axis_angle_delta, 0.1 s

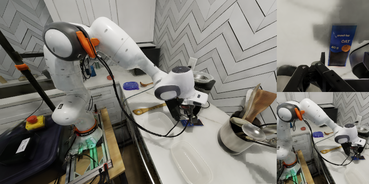R 579 -314 62, 33 -17 -93, 41 91 -2, 68. Camera 149 -485 508, 37 73 -58, 89 -46 -2

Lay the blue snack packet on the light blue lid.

position: 1.2 -0.4 -0.5; rotation: 0.18 -0.78 -0.60 2.8; gripper: 6.8
